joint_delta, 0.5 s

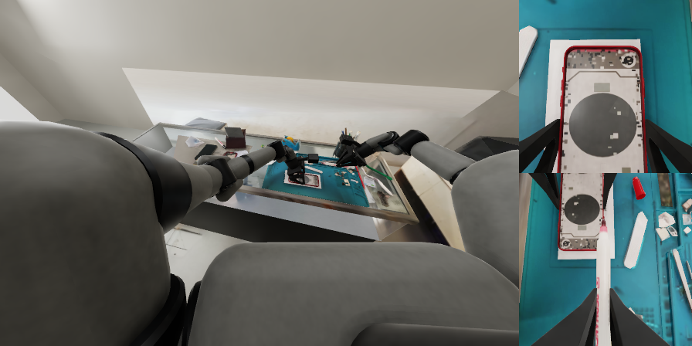R joints -25 61 -17 -92 12 10 -76, 547 -298 104, 13 57 -81, 98 -22 0, 10. L joints -42 -2 -51 -58 -8 16 -62, 542 -152 23, -12 -57 -81, -98 22 -1, 70. Torso joints 608. Base. Camera 63 59 544, 70 0 -71, 0 -100 0

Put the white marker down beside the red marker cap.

R500500500500500500500490 L500500500501503500503513 B500500500
